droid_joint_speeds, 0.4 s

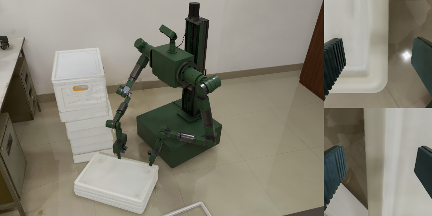R joints 138 -102 -140 -40 28 82 -87, 529 -30 140, 1 0 -100, 80 60 0, 60. L joints -79 -80 140 -108 1 78 3, 378 169 141, 16 -22 -96, -80 -60 1, 59. Torso joints 272. Base. Head -9 49. Camera 1205 1452 1666, -48 -67 -56, -81 58 0

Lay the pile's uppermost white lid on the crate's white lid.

[-0.01, 0.00, 0.00, 0.03, 0.00, -0.04, -0.01, 0.32, 0.00, -0.01, 0.00, 0.05, 0.01, -0.04, 0.00, 0.32, 0.000, 0.000, 0.000, 0.000, 0.00, 0.00]
